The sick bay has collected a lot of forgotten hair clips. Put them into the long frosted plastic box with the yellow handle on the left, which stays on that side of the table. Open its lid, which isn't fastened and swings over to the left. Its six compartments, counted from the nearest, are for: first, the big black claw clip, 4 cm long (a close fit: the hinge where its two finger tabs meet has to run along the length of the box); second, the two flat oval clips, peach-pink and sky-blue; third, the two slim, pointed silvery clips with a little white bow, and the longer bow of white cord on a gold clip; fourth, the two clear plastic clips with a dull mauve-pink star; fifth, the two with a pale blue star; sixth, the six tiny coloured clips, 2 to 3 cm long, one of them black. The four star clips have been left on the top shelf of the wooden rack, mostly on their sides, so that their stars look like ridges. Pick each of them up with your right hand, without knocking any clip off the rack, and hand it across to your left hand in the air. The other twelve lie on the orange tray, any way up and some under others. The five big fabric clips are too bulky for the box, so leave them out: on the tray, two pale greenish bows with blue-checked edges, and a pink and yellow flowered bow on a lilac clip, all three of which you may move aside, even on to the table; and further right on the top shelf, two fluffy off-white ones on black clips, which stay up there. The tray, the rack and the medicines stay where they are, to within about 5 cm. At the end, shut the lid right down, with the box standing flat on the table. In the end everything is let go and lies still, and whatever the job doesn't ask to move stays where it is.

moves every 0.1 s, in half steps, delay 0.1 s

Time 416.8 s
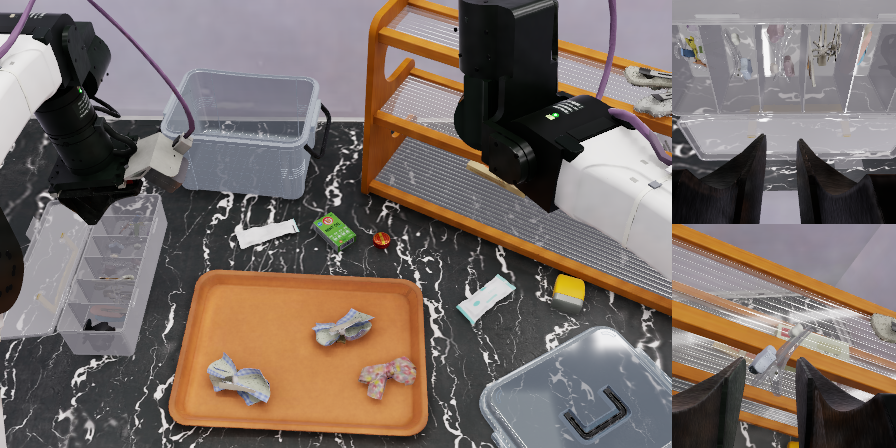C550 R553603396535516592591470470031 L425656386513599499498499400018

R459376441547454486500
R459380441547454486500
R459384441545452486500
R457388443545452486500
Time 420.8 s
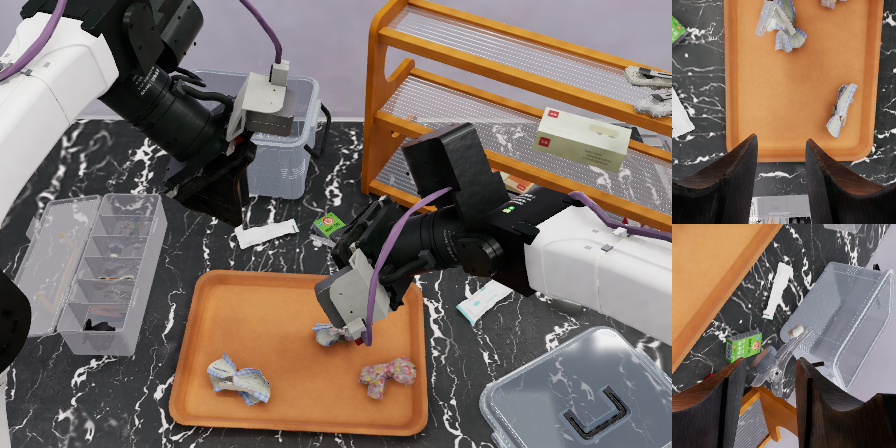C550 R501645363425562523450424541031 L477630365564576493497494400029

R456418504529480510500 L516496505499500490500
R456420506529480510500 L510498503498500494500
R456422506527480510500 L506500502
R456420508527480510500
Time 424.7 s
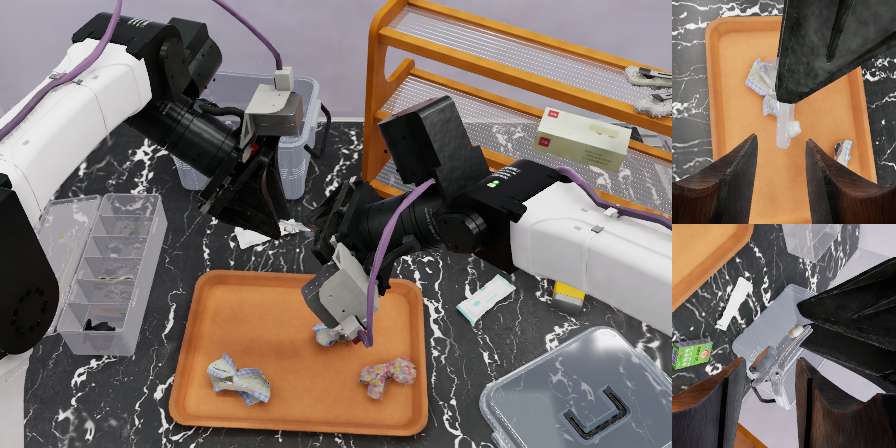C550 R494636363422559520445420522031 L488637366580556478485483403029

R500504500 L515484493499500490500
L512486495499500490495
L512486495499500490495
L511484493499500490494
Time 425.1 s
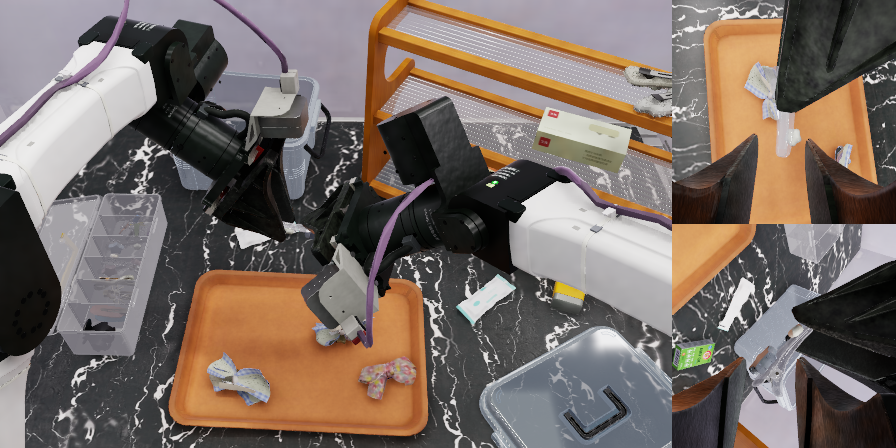C550 R494636363422559519445420523031 L489638366580556478485483403027

L509484493499500492494
L507486493500500494495
L504486496502502496494
L502486498502502498494
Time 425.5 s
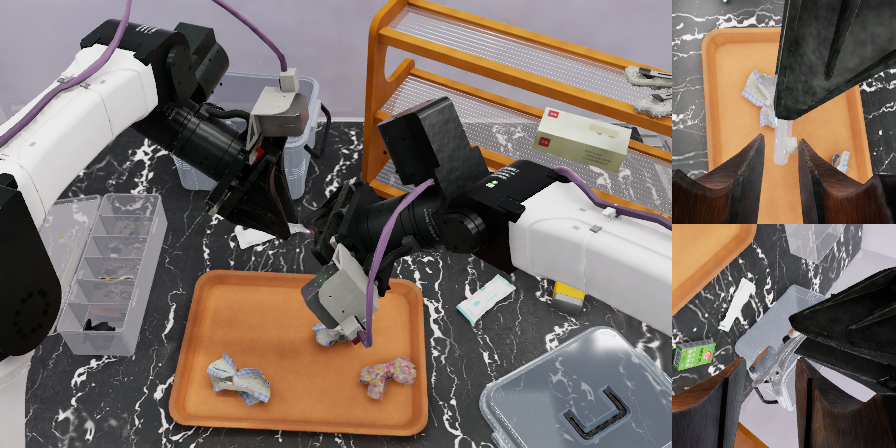C550 R494636363422559519445420523031 L490637365582553477484482403019

L500488498502500498494
L498490498504500500494
L498490498504500500495
L498490498504500500495
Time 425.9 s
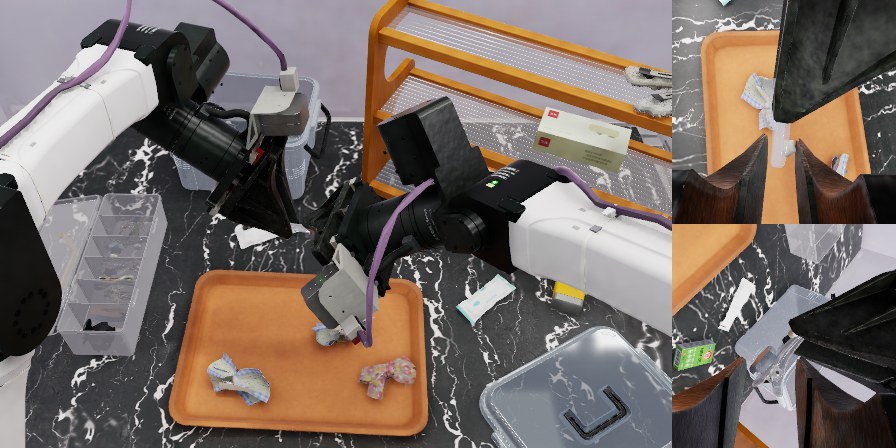C550 R494636363422559519445420523031 L490637365582552477484482403016

L500492498502500500507
L500492498
L500492498
L500494498
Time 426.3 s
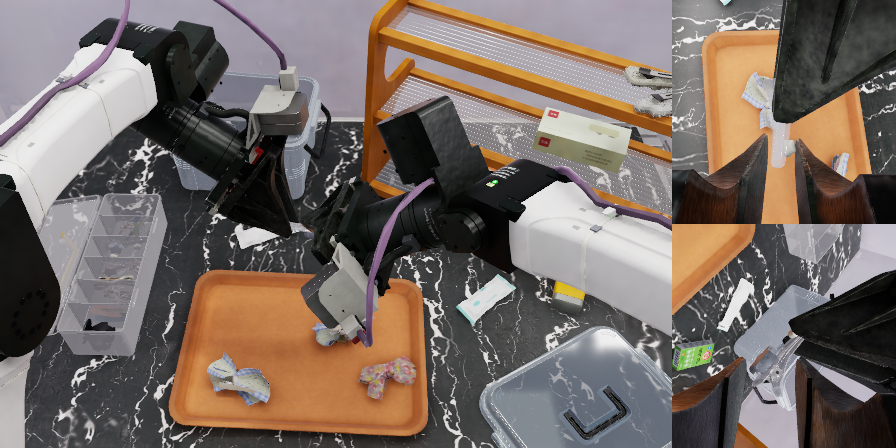C550 R493636363422559519445420523031 L490637365582553477484483403016

L500494498
L500496500
L500496500
R502504500 L500496500
L502496500
L502496500
R502504500 L502496500
L502496500
L502496500
L502496500
R502504500500502500516 L502496502
R502502500500502500516 L502496502
R502504500500500500513
R500502496 L498510502
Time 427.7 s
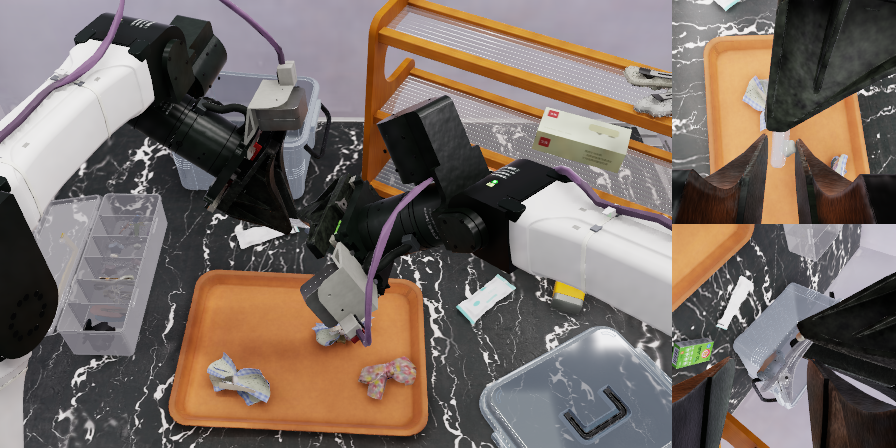C550 R494636363422559520445419523046 L490634365582552478484484403016

R502504496 L498514502
R502504496 L498512502
R502504496 L498512502
R517496491 L482508505
R533490487 L465504509
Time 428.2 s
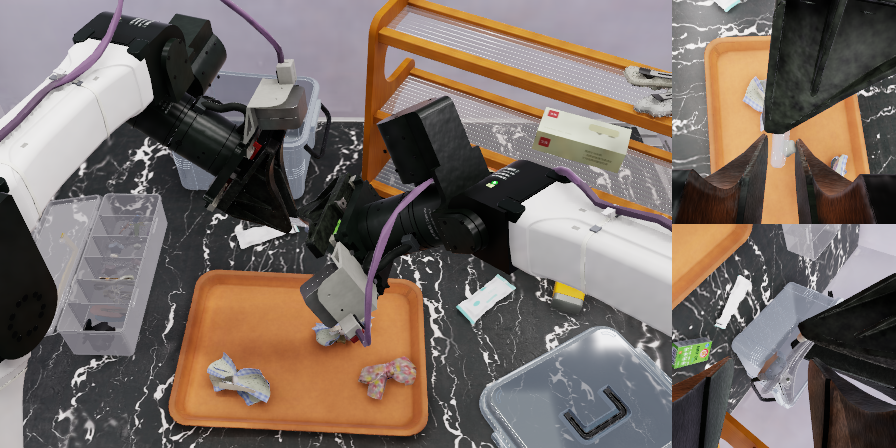C550 R493636363422559520445419522047 L490634365582552478484484403016

R561480479498504498500 L441502517500500504500
R582472471498510498500 L424504526505500508500
R578482474496512496500 L428514530503498508500
R576480468496516496500 L423534536505496516500
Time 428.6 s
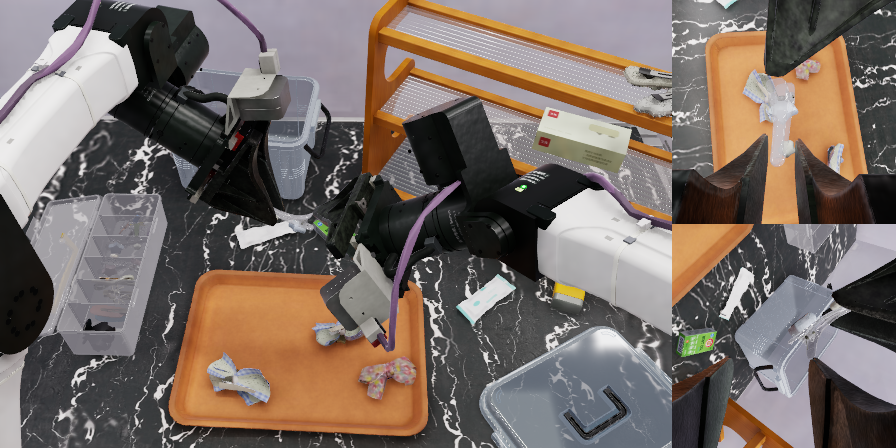C550 R502634360422559522446420525047 L483630367583552480485488402015

R570470468500518498500 L423552534508498523500
R580466469502524500500 L415562541510498529500
R588456471502528502500 L400568550513496535500
R590454473504530502500 L392572555515494539500
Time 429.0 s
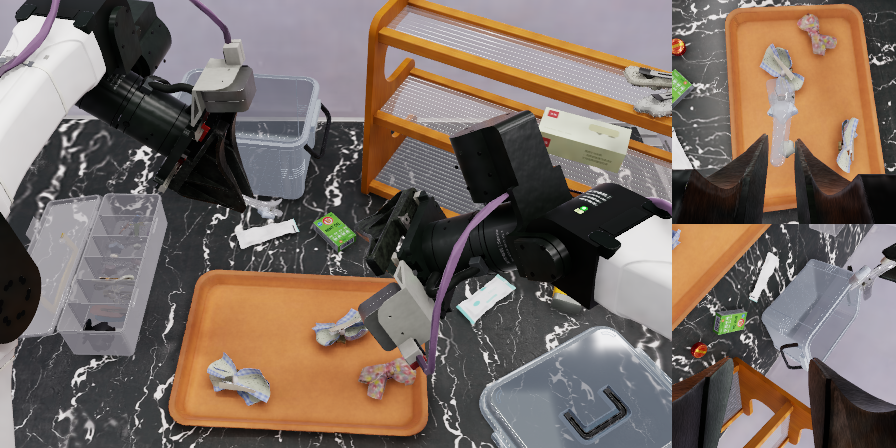C550 R512631354425560528448420530047 L475631371581557485487493401015

R586460473502528500500 L392574553513494541500
R588468471500530500500 L392572553512496543500
R590472469498530498500 L392572555510496545500
R590474469498530498500 L392572555510496545500
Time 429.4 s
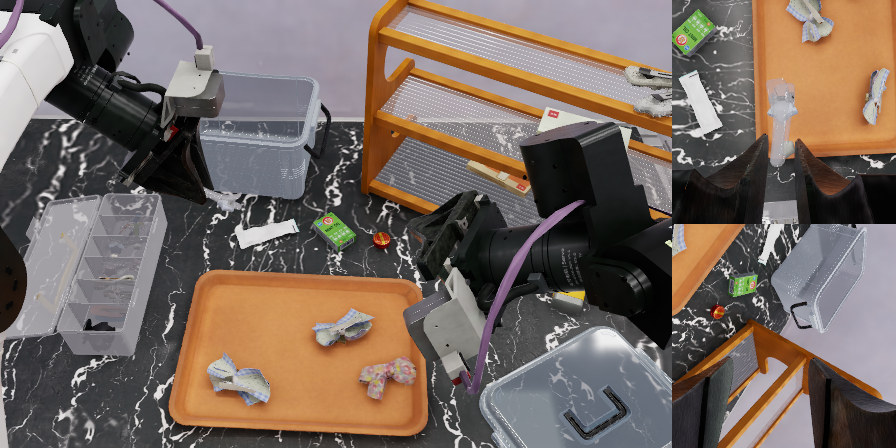C550 R525625349429559539453419535047 L463635378574567494492500400015

R563480479498522498500 L388574551506494546500
R537490491498514498500 L383572548506494546500
R516500499496506498500 L386568551506496544500
R508502505 L384570550504496546500
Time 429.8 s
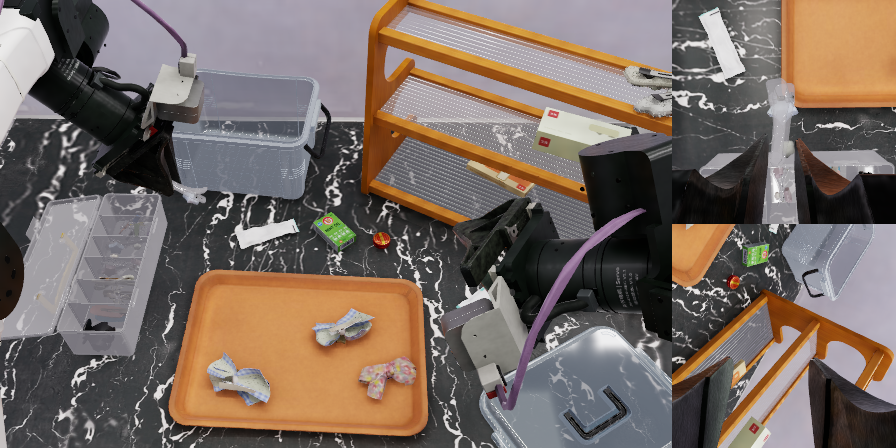C550 R532623346433559544455420539047 L451639384563577501496504400015

R506498505 L386572549504496544500
R505496508 L389572543502496544500
R505494508 L408562531499496536500
R502492506 L418560529499498532500
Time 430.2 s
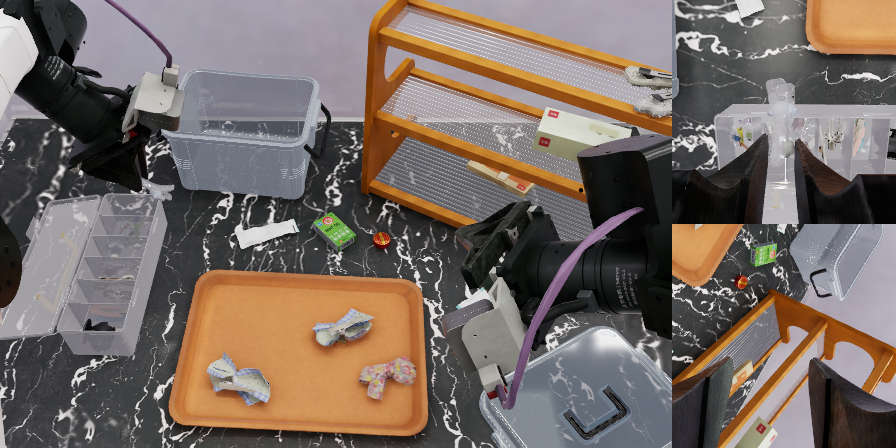C550 R532624346433560544455421540047 L441644389554584504497507400015

R500490504 L430560526496498528500
R498490502 L434564525496500526500
R498490502 L436564525496498526500
R498490502 L439560521496498524500
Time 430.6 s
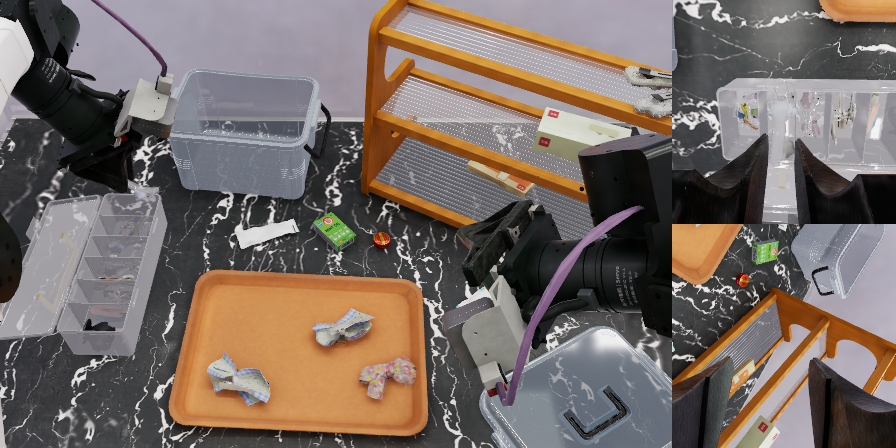C550 R533624346434560544455421541047 L435648392548588505498507400015

R498490502 L443554521496500522500
R498490502 L447552516496500520500
R498490502 L447554516496500520500
R498492502 L447554512494498521500
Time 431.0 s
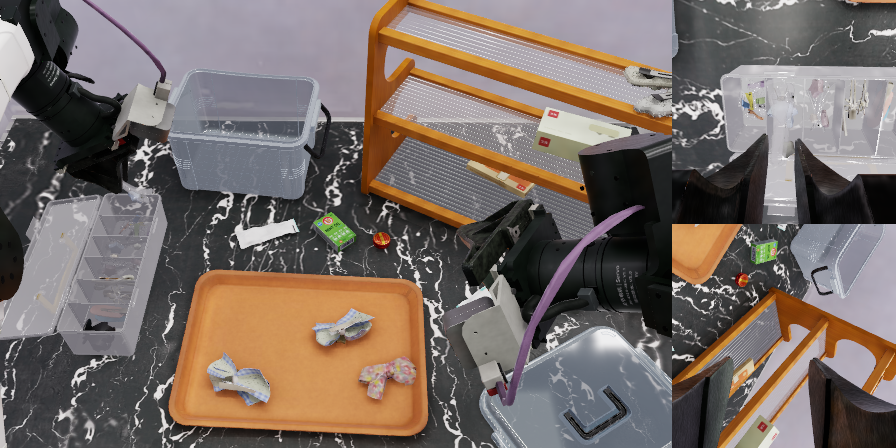C550 R533624346434560544455420541047 L433650394545589506498508400015

R500496500 L449552512494498521500
L452552508493498519500
L456548508493500517500
L460544505493500517500
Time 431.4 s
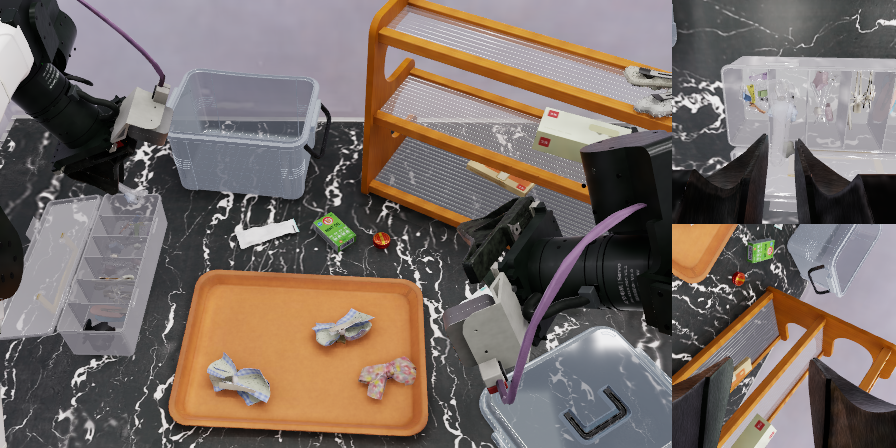C550 R533623346433560545455420540047 L431651395543590507498508400015

L462544503491500517500
L462544503491500515500
L462544503491500515500
L466538503493500515500
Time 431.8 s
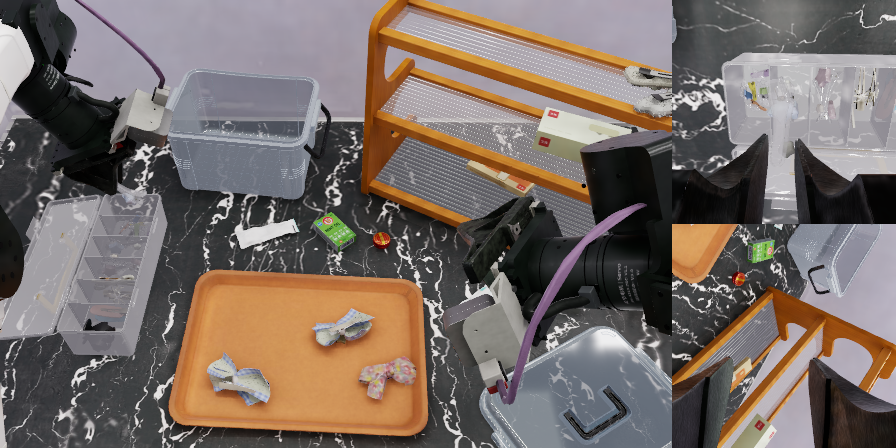C550 R533623346433560545455420540047 L429654395542591505498507400015

L474522500497500512500
L486504501501500508500
L496496500
L500496498
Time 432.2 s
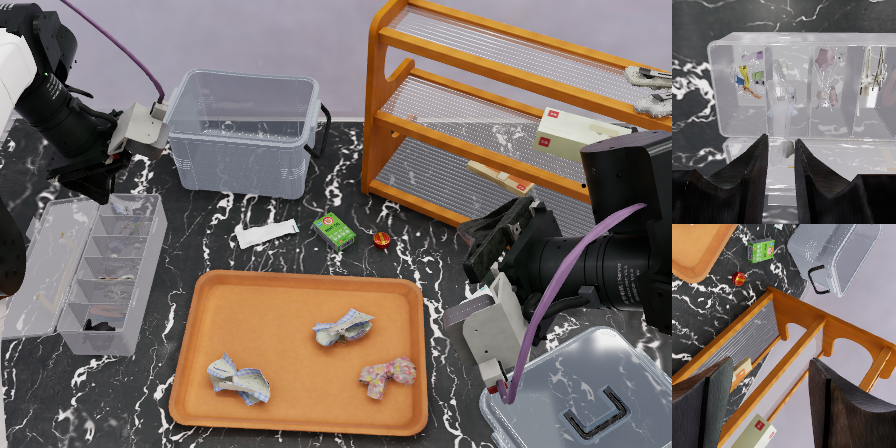C550 R533623346433560545455420540047 L426657396536593504498505400015

L504496498
L504496498
L504496498
L504496498
L504494498
